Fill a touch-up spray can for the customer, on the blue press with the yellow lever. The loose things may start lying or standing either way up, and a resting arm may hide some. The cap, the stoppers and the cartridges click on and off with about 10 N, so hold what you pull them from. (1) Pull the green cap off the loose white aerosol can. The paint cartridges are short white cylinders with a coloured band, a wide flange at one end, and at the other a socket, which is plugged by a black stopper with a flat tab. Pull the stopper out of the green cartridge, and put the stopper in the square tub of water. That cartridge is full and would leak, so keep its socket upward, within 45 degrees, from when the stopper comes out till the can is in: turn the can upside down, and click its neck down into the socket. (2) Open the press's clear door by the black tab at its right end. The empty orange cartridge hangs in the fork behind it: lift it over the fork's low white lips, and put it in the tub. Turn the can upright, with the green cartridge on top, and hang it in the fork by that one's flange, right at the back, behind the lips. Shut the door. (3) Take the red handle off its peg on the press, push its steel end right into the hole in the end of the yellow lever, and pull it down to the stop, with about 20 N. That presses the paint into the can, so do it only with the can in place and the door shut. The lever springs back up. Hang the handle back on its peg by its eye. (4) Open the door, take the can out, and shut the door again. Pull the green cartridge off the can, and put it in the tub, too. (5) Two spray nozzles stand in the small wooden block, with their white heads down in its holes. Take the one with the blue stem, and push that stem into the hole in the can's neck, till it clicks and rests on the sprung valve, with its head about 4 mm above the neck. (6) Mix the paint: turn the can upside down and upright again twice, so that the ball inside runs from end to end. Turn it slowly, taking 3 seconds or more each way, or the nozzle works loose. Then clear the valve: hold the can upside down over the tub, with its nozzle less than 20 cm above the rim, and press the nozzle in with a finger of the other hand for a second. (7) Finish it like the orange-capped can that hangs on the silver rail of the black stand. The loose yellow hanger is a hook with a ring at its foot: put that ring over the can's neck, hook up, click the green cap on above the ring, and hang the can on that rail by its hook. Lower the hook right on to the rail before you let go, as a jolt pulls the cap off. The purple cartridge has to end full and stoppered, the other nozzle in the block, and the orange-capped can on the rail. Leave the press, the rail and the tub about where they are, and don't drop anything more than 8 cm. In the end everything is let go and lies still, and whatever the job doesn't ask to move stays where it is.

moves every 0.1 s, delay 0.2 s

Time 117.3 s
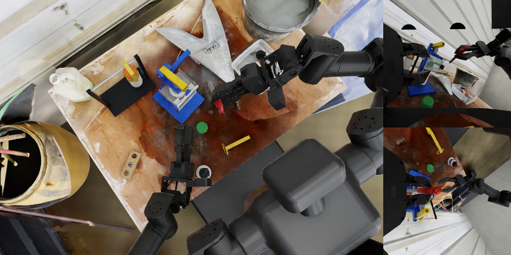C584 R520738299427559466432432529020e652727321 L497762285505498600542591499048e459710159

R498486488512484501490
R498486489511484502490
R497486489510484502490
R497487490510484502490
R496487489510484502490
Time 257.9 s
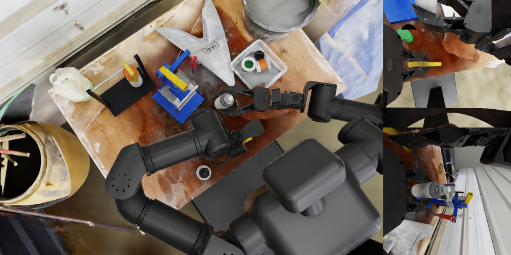C584 R526770307404527499498496600050e673743283 L547784271527596509545496411014e460697235

R498508497497500494490 L492475498503499489490
R495503484498498495490 L493475498503499488490
R493504473498498494490 L492469499504498484490
R494499478499498497490 L492480501503497490490
R497498491 L493481501503498490490
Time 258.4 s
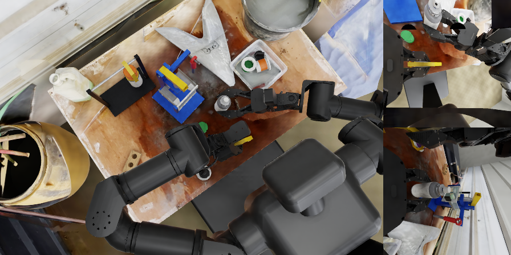C584 R525774303408538498498501600050e671744285 L544770269547587514545490411014e451697215

L493471503505498485490
L488468508506495484490
L490469508506495484490
L489470511507495484490
L489470514507494484490
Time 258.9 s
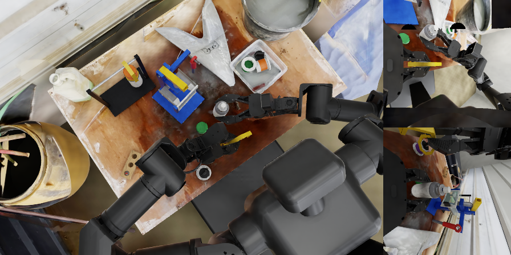C584 R524774300408539496496502600050e669745286 L540755271566571523546486412014e448699191

L489472516507493485490
L490472517508493485490
L490474518508492486490
L490476518508492486490
L491478519509492487490
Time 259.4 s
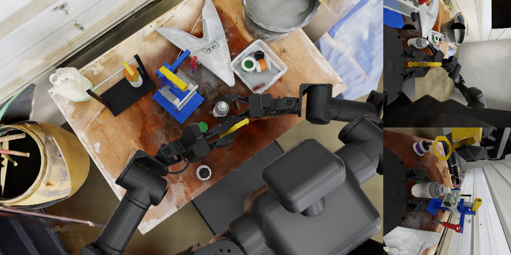C584 R524774299408539496497502600050e669745286 L536739279580545540551485415014e451702176

L491481519510491487490
L492484518510490488490
L492488518509489489490
L494491517510489490490
L495495515511489491490
